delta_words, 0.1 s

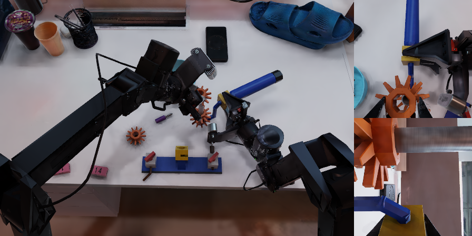R 113 752 443, -48 2 88, -2 -100 1, 34. L 34 659 405, 61 72 33, 50 -2 -87, 28. Camera 843, -2 89 46, 100 3 0

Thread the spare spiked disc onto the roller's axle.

R left 2 up 1 tipaway 0 close 11 L right 4 up 8 near 2 tipright 1 close 10
